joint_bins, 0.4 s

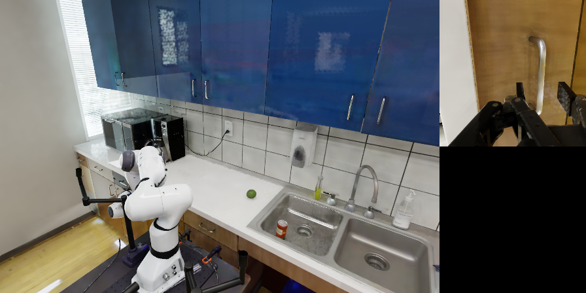R joints 59 70 15 -90 -111 105 63, 390 552 83, 93 0 -36, -36 1 -93, 43. Camera -500 -636 1080, 75 54 -37, 58 -81 0

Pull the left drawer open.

126 132 126 135 126 132 127 11
